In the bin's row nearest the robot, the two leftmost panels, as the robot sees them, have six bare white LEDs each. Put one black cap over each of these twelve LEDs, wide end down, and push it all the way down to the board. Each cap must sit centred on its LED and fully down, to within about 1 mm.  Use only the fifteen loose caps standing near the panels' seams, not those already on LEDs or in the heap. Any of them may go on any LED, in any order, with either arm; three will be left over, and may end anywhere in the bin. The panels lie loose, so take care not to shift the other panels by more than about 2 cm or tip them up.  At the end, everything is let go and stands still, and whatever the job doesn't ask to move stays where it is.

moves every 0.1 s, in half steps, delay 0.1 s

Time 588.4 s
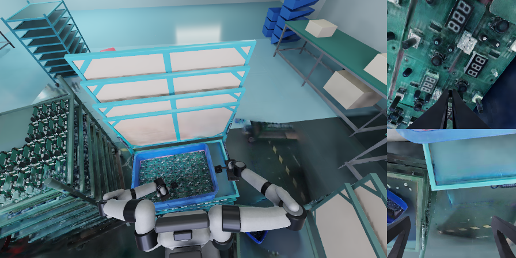C552 R555755352502600503493497600089e585663277 L440802329495600500555503417005e390708294

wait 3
L498506496
L497510492
L497510492
L497512488
L497516486
L497516484
L498518482
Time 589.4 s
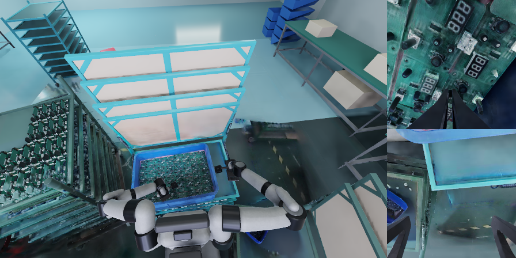C552 R555755352502600503493497600089e585663277 L440802329495600501555503417005e390708294

L498520480
L498518480
L498518480e497516488
L498516482e497516490
L496516480
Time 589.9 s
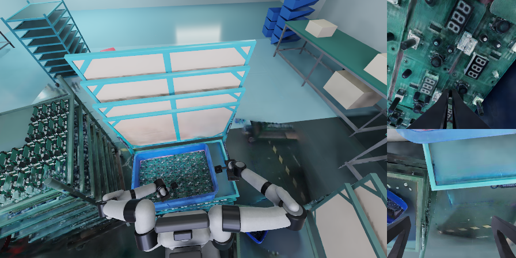C552 R555755352502600503493497600089e585663277 L440802329495600502555504416005e390708293

L496516482
L498516482
L498516482
L496516480
L497506490496500502507
L502496502496500502507
L502496500496500500505
L502496500
